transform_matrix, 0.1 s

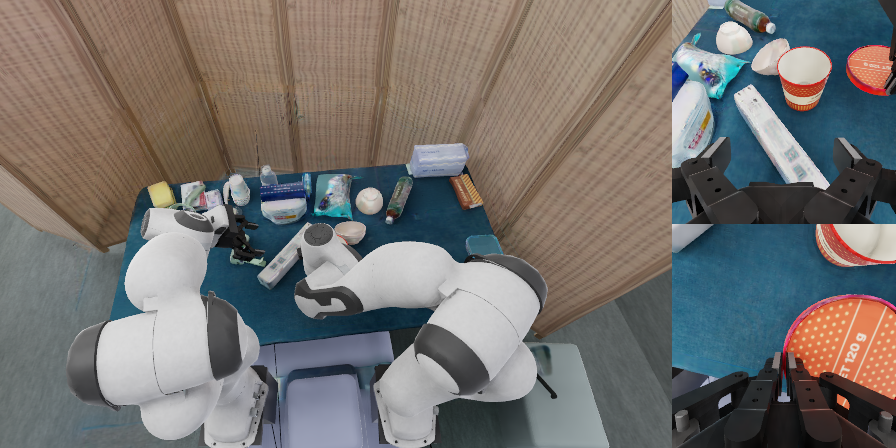R 261 -4 139, -1 0 -100, 34 -94 0, 4. L 386 188 231, 26 -66 -70, -95 -31 -6, 85. Camera -160 -35 1172, 54 -1 -84, -1 -100 1
right matrix: 0.941 0.338 -0.010 0.261 0.338 -0.941 0.000 -0.004 -0.009 -0.003 -1.000 0.139; gripper: 0.004
left matrix: 0.178 -0.949 0.261 0.386 -0.680 -0.310 -0.665 0.188 0.712 -0.059 -0.700 0.231; gripper: 0.085

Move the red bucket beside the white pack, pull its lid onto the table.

right matrix: 0.946 0.325 -0.011 0.260 0.325 -0.946 0.001 -0.003 -0.010 -0.004 -1.000 0.108; gripper: 0.000
left matrix: 0.156 -0.967 0.199 0.385 -0.722 -0.249 -0.645 0.219 0.674 -0.043 -0.738 0.249
